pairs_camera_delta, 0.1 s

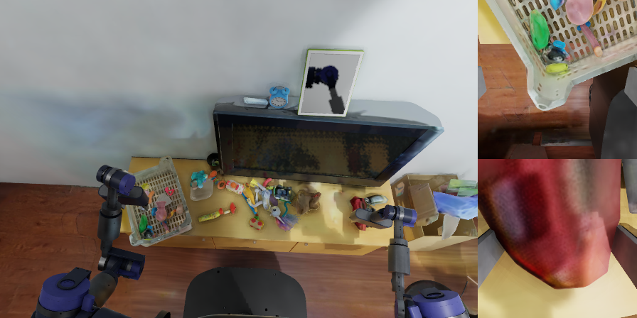R 603 318 1419, 3 35 94, 95 29 -14, 67. L -427 198 1175, -1 49 87, 100 6 -2, 90. Camera 1436, 0 -47 -88

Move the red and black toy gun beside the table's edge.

R: position x=+2 y=+0 z=+4 rotation rx=+0.0 ry=+0.0 rz=+0.0 grip=-7
